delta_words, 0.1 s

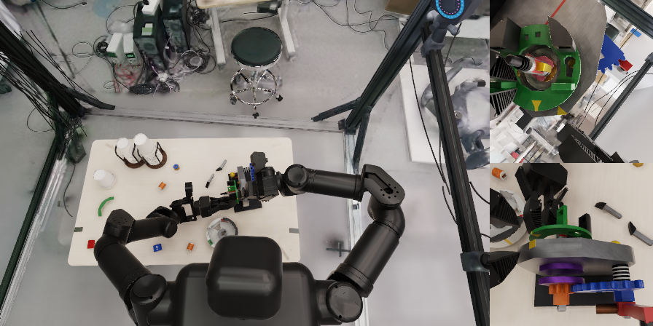R -6 1116 308, -36 93 3, 93 36 13, 28. L -59 1214 315, 98 0 17, 14 -62 -77, 7. Camera 1288, -1 93 38, 100 1 0

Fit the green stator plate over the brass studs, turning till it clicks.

R right 0 open 1 L right 3 up 1 away 1 tipaway 0 close 7
